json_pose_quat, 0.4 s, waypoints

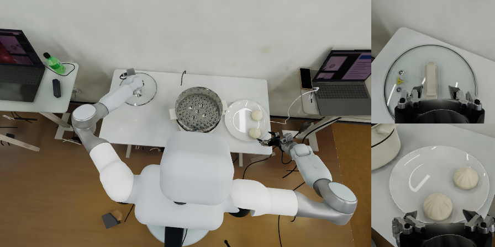R 406 -495 103, 54 36 -76, 56 -83 0, 90. L 694 372 121, 47 21 -86, 41 -91 0, 55. Camera -18 -8 1359, 35 2 -94, 8 -100 1
{"right": {"position": [0.406, -0.495, 0.103], "rotation": [0.099, -0.898, -0.274, -0.330], "gripper": 0.090}, "left": {"position": [0.694, 0.372, 0.121], "rotation": [0.053, -0.943, -0.202, -0.259], "gripper": 0.055}}

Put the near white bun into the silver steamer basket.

{"right": {"position": [0.409, -0.495, 0.082], "rotation": [0.104, -0.897, -0.282, -0.325]}, "left": {"position": [0.705, 0.387, 0.112], "rotation": [0.058, -0.942, -0.213, -0.253], "gripper": 0.057}}
